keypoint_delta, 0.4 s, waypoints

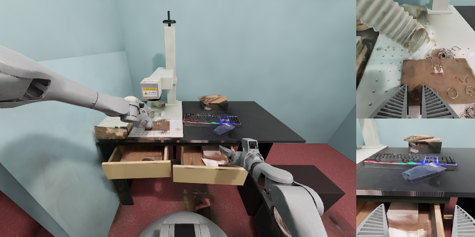R 297 501 544, 0 41 91, 100 0 0, 119. L -199 483 736, 3 69 72, 100 0 -4, 24. Base. Camera 510, 0 50 87, 100 0 0

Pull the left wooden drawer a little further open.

R500500500500500500500500500 L502489497505499499497499499 B500500500
